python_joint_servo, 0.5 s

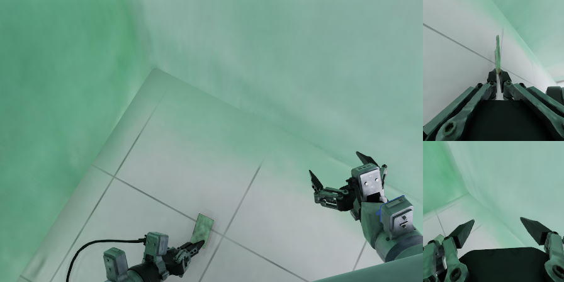R joints -114 72 29 122 13 -14 3, 302 -222 236, 81 11 -58, 14 -99 1, 101. L joints 56 -43 46 -77 -73 -8 20, 227 67 37, 32 -76 -57, -41 -65 64, 7. Camera 116 67 1201, 28 -7 -96, -23 -97 0
right.servo_j([-1.989, 1.255, 0.498, 2.134, 0.223, -0.240, 0.049])
right.gripper.move(0.101)
left.servo_j([0.984, -0.749, 0.807, -1.339, -1.268, -0.146, 0.354])
left.gripper.move(0.007)

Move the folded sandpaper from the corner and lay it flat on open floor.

left.servo_j([1.037, -0.767, 0.783, -1.313, -1.236, -0.168, 0.365])
left.gripper.move(0.001)
